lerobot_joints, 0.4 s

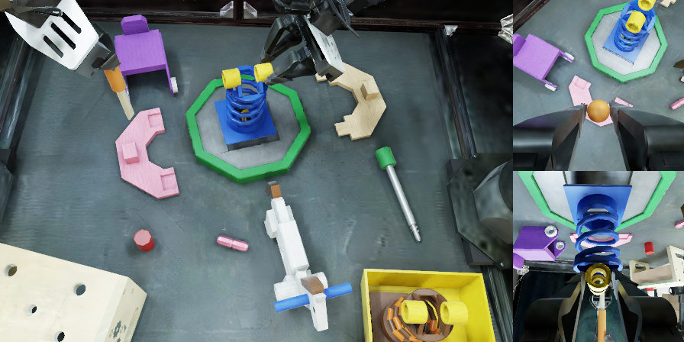R joints -40 4 23 56 47 -89, 171 -49 163, -21 70 -68, -96 -28 0, 28. L joints 7 -22 20 18 68 -41, 100 160 271, 33 -36 -87, -72 -70 2, 19. Camera -261 -11 699, 44 -4 -90, 1 -100 5
{"right_j1.pos": -39.8, "right_j2.pos": 3.5, "right_j3.pos": 23.4, "right_j4.pos": 56.2, "right_j5.pos": 47.0, "right_j6.pos": -89.5, "right_grip.pos": 47, "left_j1.pos": 7.3, "left_j2.pos": -22.2, "left_j3.pos": 20.0, "left_j4.pos": 18.1, "left_j5.pos": 68.3, "left_j6.pos": -40.7, "left_grip.pos": 32}

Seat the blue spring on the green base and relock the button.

{"right_j1.pos": -39.9, "right_j2.pos": 2.9, "right_j3.pos": 22.0, "right_j4.pos": 55.3, "right_j5.pos": 48.2, "right_j6.pos": -87.7, "right_grip.pos": 0, "left_j1.pos": 7.3, "left_j2.pos": -22.2, "left_j3.pos": 20.0, "left_j4.pos": 18.1, "left_j5.pos": 68.3, "left_j6.pos": -40.7, "left_grip.pos": 0}
